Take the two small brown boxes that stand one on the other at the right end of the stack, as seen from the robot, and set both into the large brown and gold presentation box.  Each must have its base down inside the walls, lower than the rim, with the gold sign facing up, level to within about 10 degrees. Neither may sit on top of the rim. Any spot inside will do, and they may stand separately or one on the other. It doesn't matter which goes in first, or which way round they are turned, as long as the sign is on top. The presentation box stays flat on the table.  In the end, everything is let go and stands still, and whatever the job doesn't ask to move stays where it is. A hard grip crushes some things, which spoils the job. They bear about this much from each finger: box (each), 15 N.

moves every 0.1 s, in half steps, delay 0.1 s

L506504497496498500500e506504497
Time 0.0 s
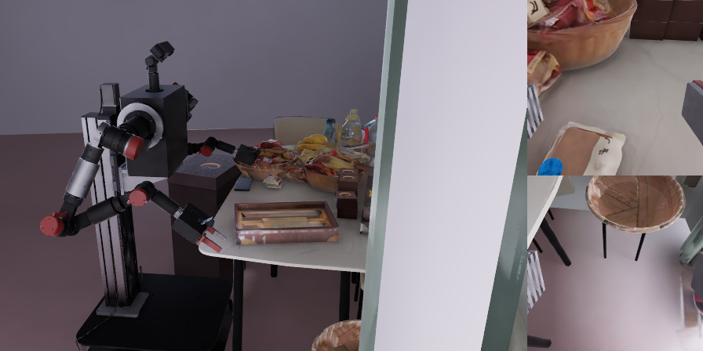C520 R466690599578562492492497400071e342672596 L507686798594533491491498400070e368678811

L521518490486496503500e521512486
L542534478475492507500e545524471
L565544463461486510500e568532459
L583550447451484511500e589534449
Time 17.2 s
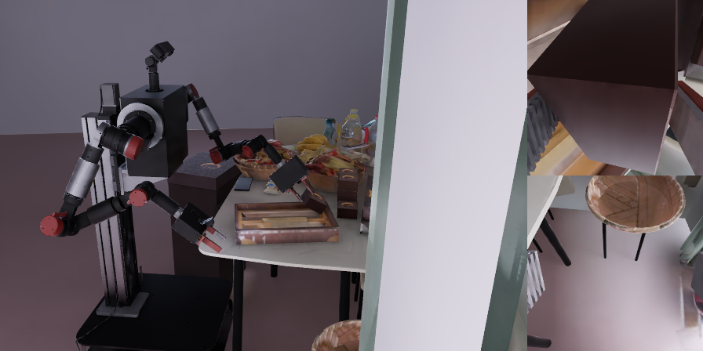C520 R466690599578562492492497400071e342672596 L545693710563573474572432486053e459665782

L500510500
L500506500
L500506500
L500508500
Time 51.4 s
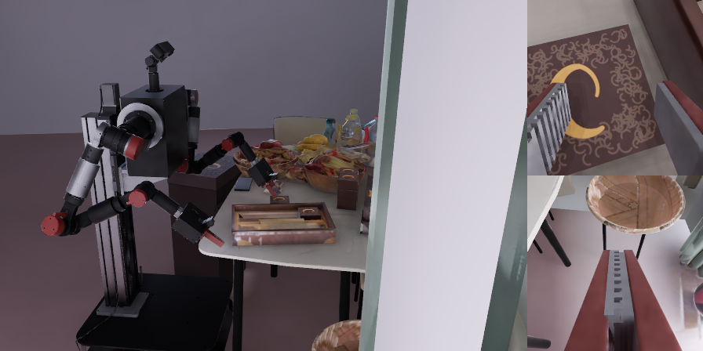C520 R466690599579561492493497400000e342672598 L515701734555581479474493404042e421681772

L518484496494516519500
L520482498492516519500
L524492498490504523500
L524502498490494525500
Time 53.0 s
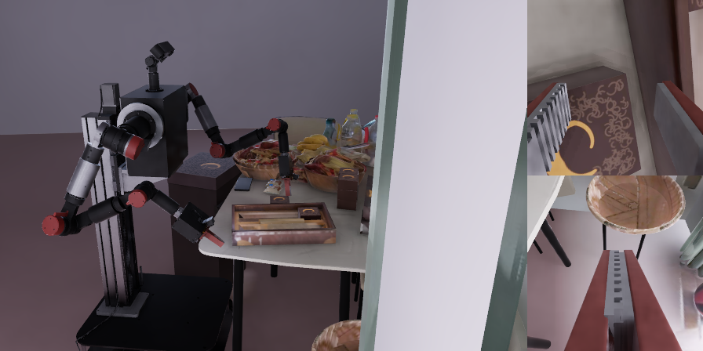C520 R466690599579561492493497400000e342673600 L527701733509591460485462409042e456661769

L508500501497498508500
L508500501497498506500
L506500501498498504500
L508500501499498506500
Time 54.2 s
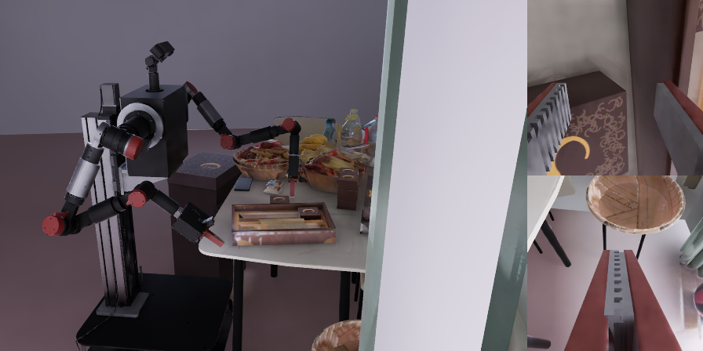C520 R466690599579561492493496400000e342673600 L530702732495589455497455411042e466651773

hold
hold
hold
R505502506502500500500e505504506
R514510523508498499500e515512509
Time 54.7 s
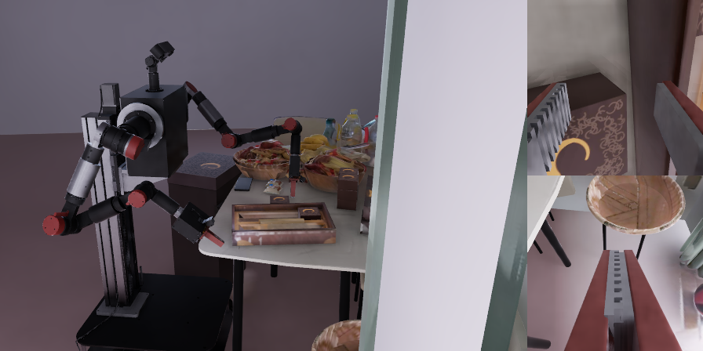C520 R466690599579561492493497400000e343673601 L531702732494589455498455411042e467650773

R529520547518496500500e530522515
R544526578526494501500e551532523
R559526607532492501500e565538528
R570522634534486501500e580540532
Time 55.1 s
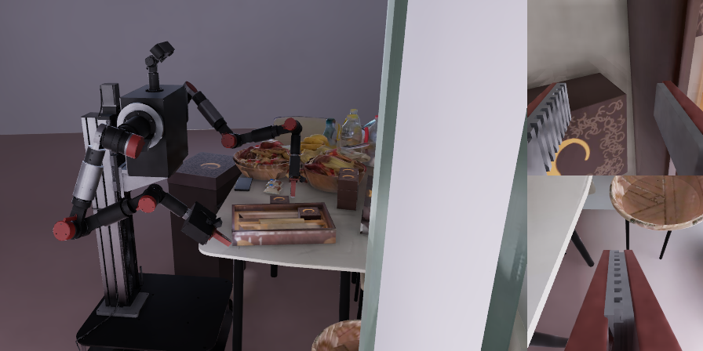C520 R473695612578562504496512401000e351678605 L531702732494589455498455411042e467650773

R572514658534480503500e592538537
R575500689536474502500e607534542
R571488712534470503500e619526544
R559476727528464503500e629518545
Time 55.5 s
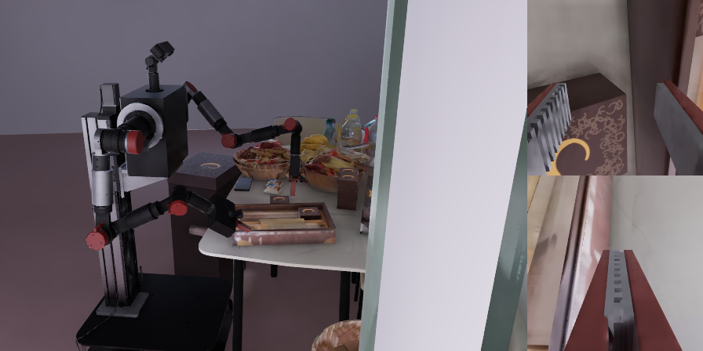C520 R488698648574559532510537408000e371685613 L531702732494589455498455411042e467650773

R541466733519458504500e635504545
R521462729510456503500e641492546
R503466715500458502500e637478545
R489478694490458501500e635464545
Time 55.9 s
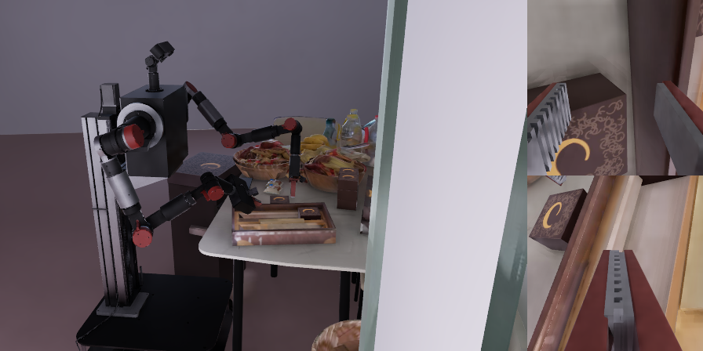C520 R495692697557557559534549420000e399685622 L531702732494589455498455411042e467650773

R482490665482462498500e627452542
R485506630473468495500e616444539
R492516599467472491500e606436540
R503522566465480489500e594432535
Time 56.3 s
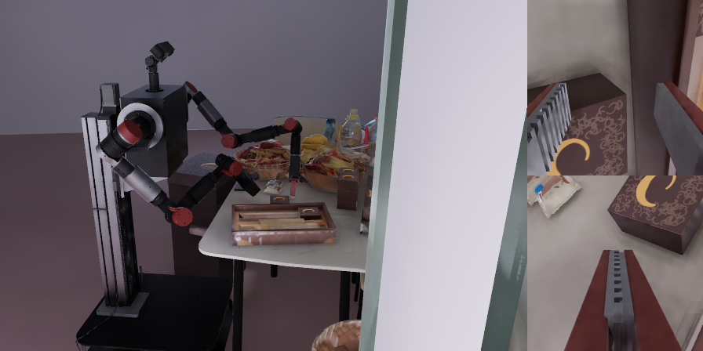C520 R492693729542566562555536425000e425676630 L531702732494589455498455411042e467650773

R514522539465486487500e579432530
R526520520466492485500e565436528
R533516505471496487500e551444525
R534510497477498488500e538452518
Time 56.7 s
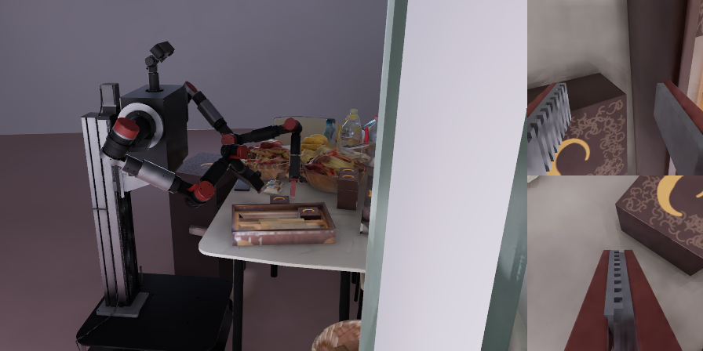C520 R496698736543577548563512424000e441663636 L531702732494589455498455411042e467650773

R528506495483500490500e525466512
R516502496489500493500e515480509
R504498500e504494502
hold
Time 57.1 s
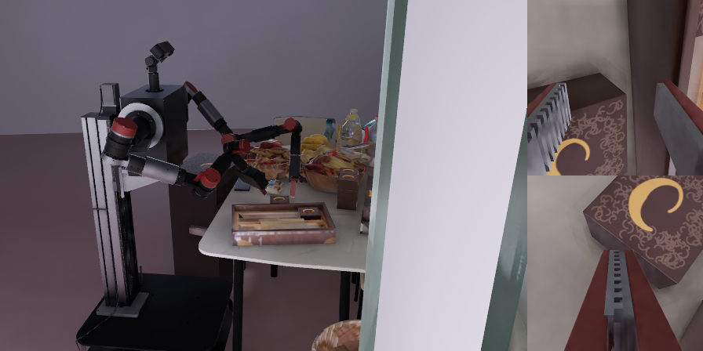C520 R500699735548579539564500423000e446656639 L531702732494589455498455411042e467650773

hold
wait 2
R500512504 L500506504500498500484
R500522504 L503514508500498500484
R502524502e471528511 L503514510500498500492
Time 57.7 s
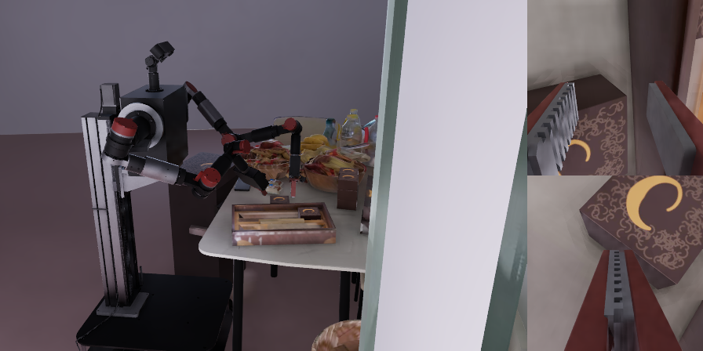C520 R501701735547579539564500423000e445656639 L531702733495589455498455411032e467650773

R502524502e463532516 L503514512
R498524502 L503514510500498500500
R498520502 L503512508
R500512502 L501508506
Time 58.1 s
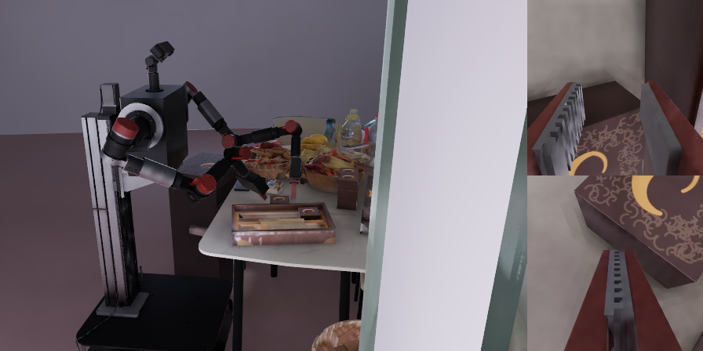C520 R501706735547579539564500423000e440661641 L532705735496589455500455411028e466652775

R502512502e471518515 L500510502
R502514502e467522515 L498514500
R498516500 L498514500
R500512500 L498512500
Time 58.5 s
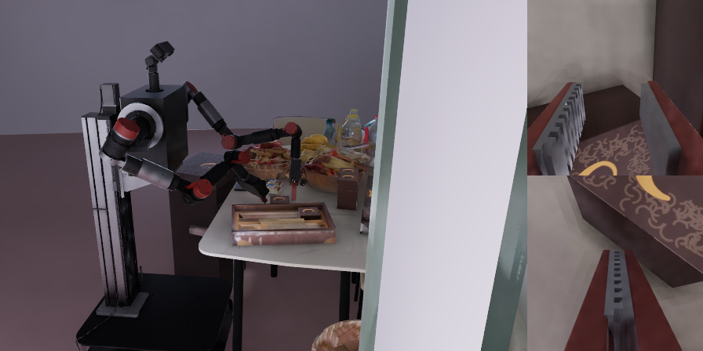C520 R501709735547579539564499423000e436663643 L532708736496589455500455411027e466652775

R500510500 L498512500
R500510500 L498510500
R500510500e486508505 L498510500
R500508500e487508507 L500508500
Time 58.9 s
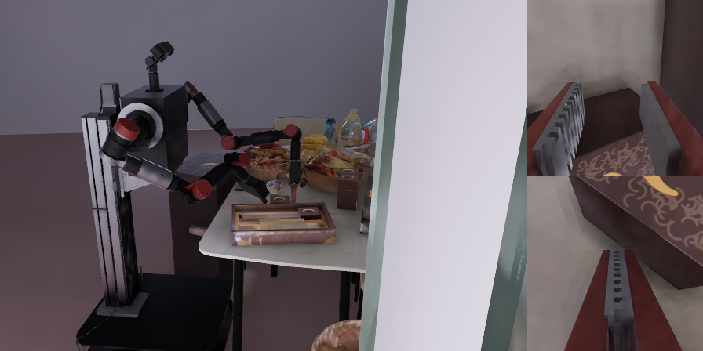C520 R501711735547579539564500423000e436664643 L532710736496589455500455411027e465653776

R500506502 L500506500
R504504502 L496504498
R506502499 L494502499
R506500501 L492502501
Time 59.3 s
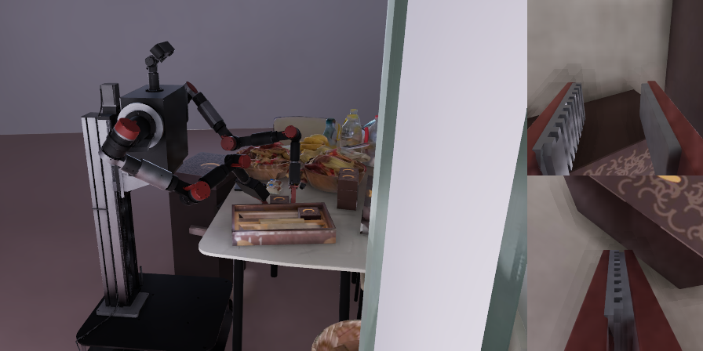C520 R502713735547579539564499423000e434665644 L531711736496589455500455411027e465654776

R506500501 L492502501
R506500501 L492502499
R506502499 L494500499
R506500499 L494502501
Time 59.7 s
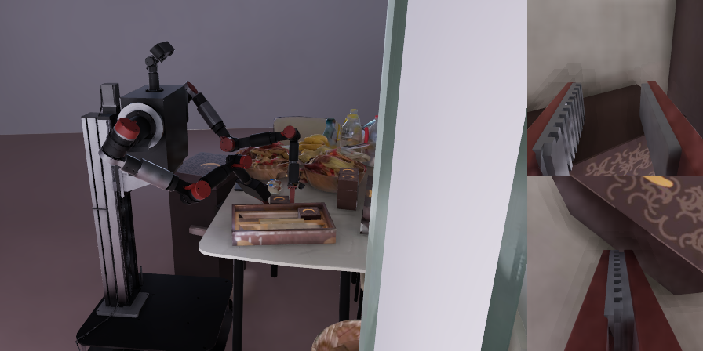C520 R503713735547579538564499423000e435664644 L530711736496589455500455411027e464655775

R506500501 L492502501
R508500501 L492502499
R504500500 L494502499
hold
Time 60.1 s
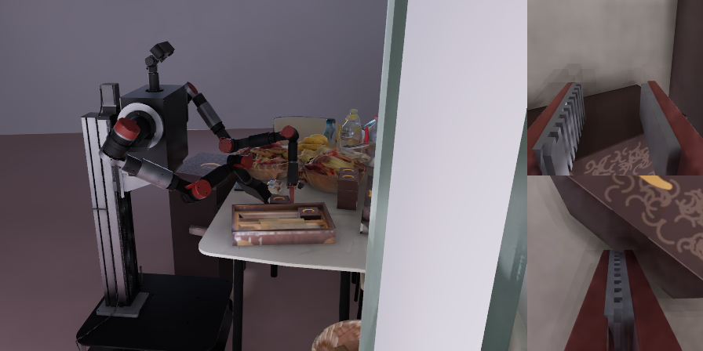C520 R503713736546580539564500423000e435664645 L530711736497589455500455411027e463656775

hold
hold
R504500500 L496500500
R504498500 L496498500
R502496500 L498498498
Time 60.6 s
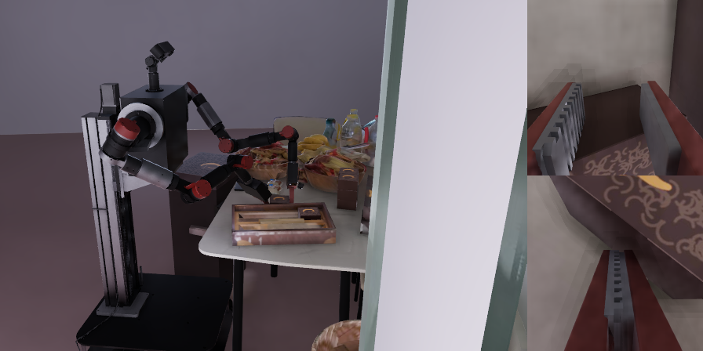C520 R503713736546580539564500423000e435664645 L530711737497589455500455411027e463656775

L496498498
R502470500 L496470498
R502442500 L496444500
R504412502 L496416498
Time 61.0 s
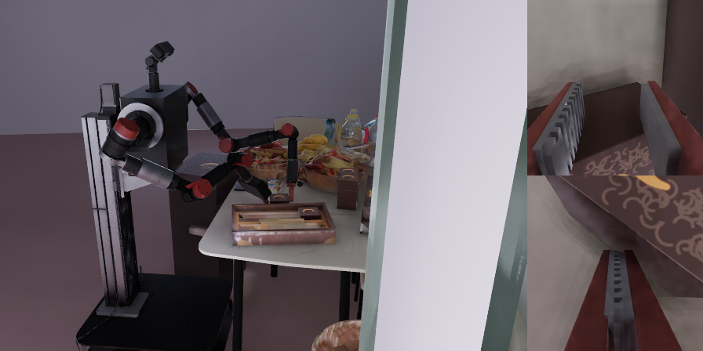C520 R503709736546580539564500423000e436662645 L530707737497589455500455411027e463655774

R502392502 L498394498
R504432502e507484513 L500434498
R504480500e495500509 L498482498
L496500500
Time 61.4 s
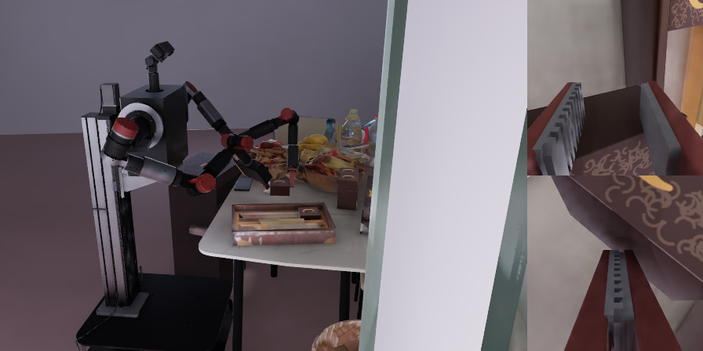C520 R503694736546580539564500424000e440658647 L530692736498589455499455411027e466650772

hold
L496500498
L496500498
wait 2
R499500488 L493502489500498502500
R496500476 L490502477
R495502472 L489500473498498500500
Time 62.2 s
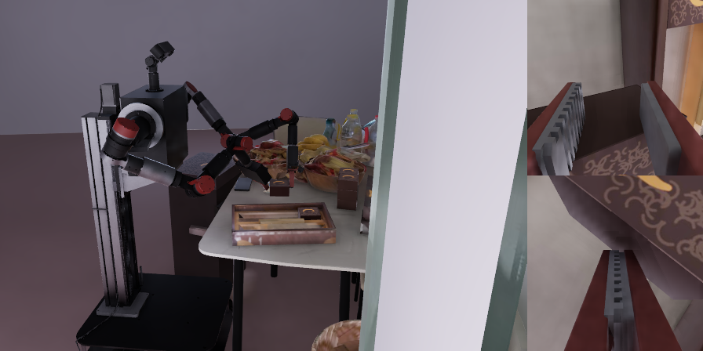C520 R503694734546580539564500424000e439659646 L529692735498589455500455411027e466651771

R495500474 L489500473
R493502473 L487502471
R493500473500498500500e484522483 L487502473500498502500
R498500480e485518489 L490502481
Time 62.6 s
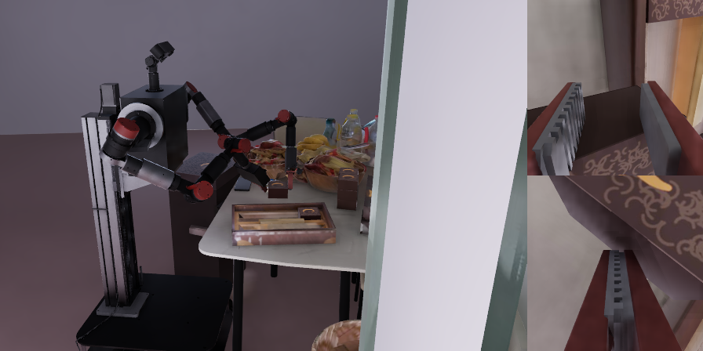C520 R501694729546580539565500424000e438663642 L527692729498589455501455411027e464651768

R498502478 L492502481
R495500474502498498500 L489502475
R493500473 L487500473500498502500
R493502471 L489500473
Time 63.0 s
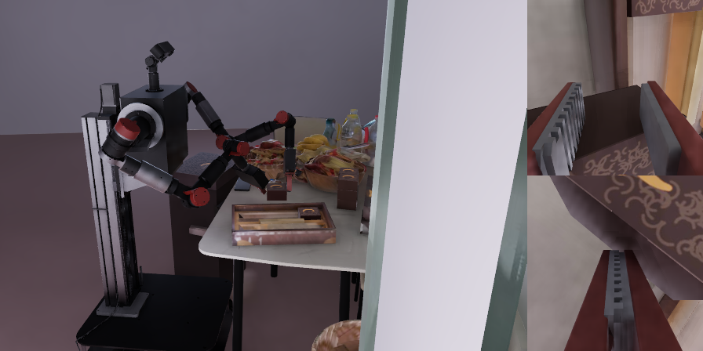C520 R499694724545579540566501425000e436666638 L526692725499589455502455411027e462651765

R495500472 L489502473
R495500472500498500500 L489502473500498500500
R496500478 L490500481e496508502
R498502478 L490502479e498508504
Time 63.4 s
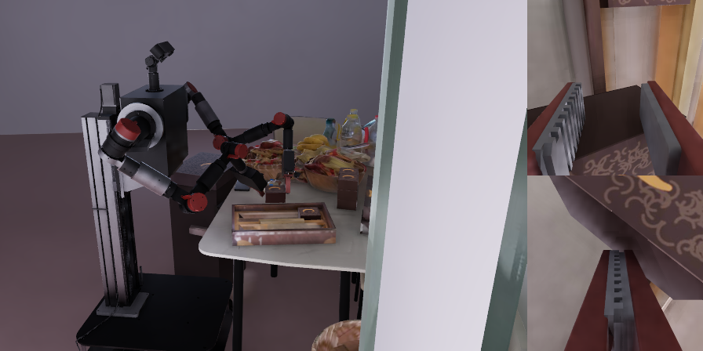C520 R498694718545579541567501425000e435669633 L525693720499589455503455411027e460651763

R495500474 L489504475
R493500473500498500500 L489500473500498502500
R495500474 L489500475
R495500474 L489502475
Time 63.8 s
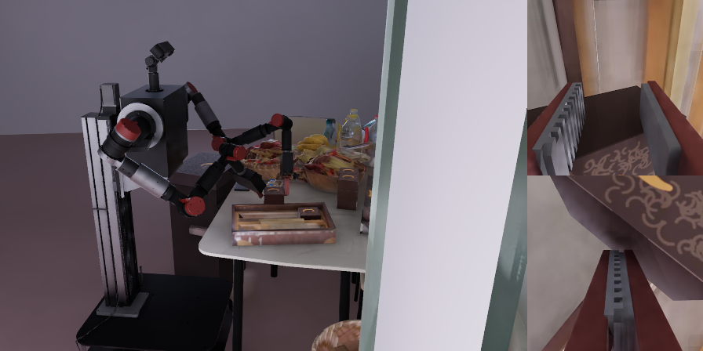C520 R496694713544579542567501426000e434671629 L523693715500589455504455411027e459652762

R496500476 L490502477
R496502478500498498500 L490500479498498502500e499508506
R499500488 L493500489e503510514
R499500488 L493502491
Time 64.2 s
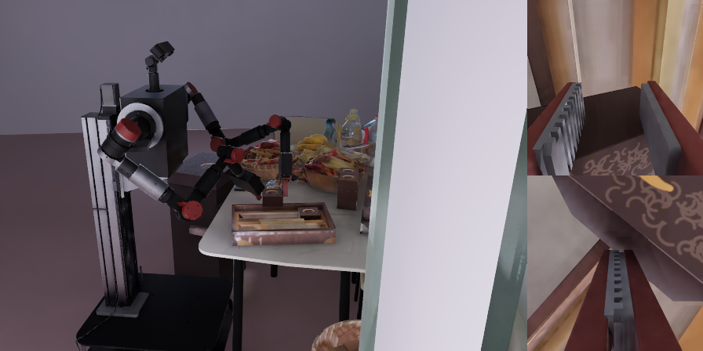C520 R495695709544579542568501427000e433672625 L522693710500589455505455411027e459652761

R499498486 L492502485
R498500484 L492500485
R499500486 L492500485
R499500486 L493500487500498500500e503506508
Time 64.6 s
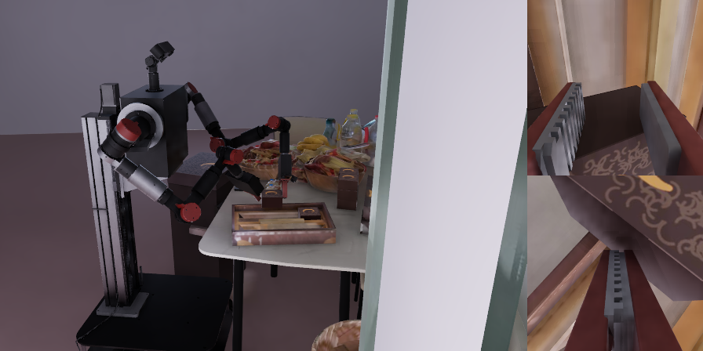C520 R494695706544579542568501427000e432673623 L521693708500589454505455411027e459653761

R499500488 L495500488e503508514
R499500490500498500500 L493502491
R499500490 L493502491
R499498492 L495502490
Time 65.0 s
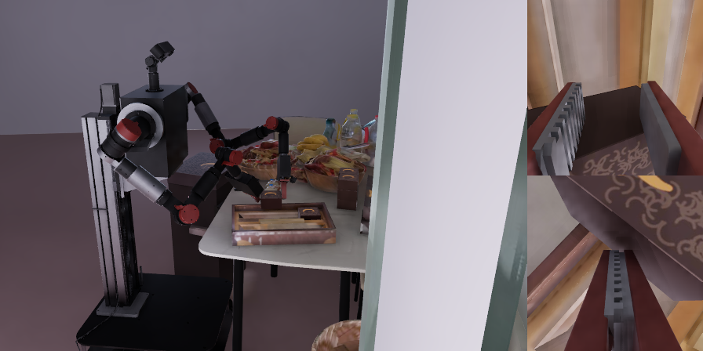C520 R494695704544579542569501428000e431674621 L520693706501589455506455411027e459653762

R501498492 L495500492
R501500492 L495500492
R499500494 L495500492e507502511
R499500494 L495500492e508504515
